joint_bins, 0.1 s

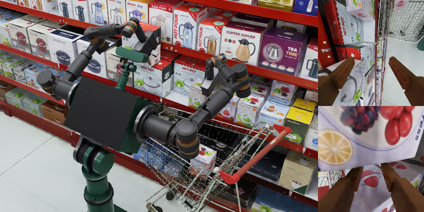R joints 55 78 -12 -62 89 66 -37, 781 -196 156, 47 11 -87, 88 -4 47, 25. L joints -70 93 -18 -80 -91 104 5, 602 92 356, 44 -7 -89, -90 -1 -44, 51. Base. Head 0 30. Camera -825 -908 1237, 69 46 -56, 56 -83 0

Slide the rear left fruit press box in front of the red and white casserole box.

127 129 129 129 128 127 127 87 128 128 128 128 128 128 128 176 128 128 128 128 128
